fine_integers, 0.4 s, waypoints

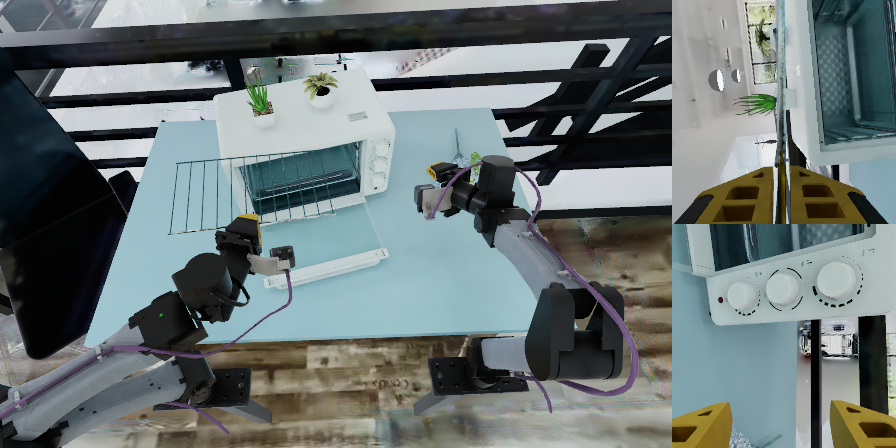R 396 -236 222, 77 49 -42, 46 4 89, 43. L 237 147 330, 96 -25 -9, -8 7 -99, 4. Camera -140 -4 893, 54 0 -84, -4 -100 -2
39624,-23642,22177,13454,19223,13920,4314,23690,14741,32960,-10949,14925,-13113,394

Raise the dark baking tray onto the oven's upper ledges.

39017,-18418,21320,12304,19011,14275,4190,24080,17276,34552,-11665,13275,-12777,0
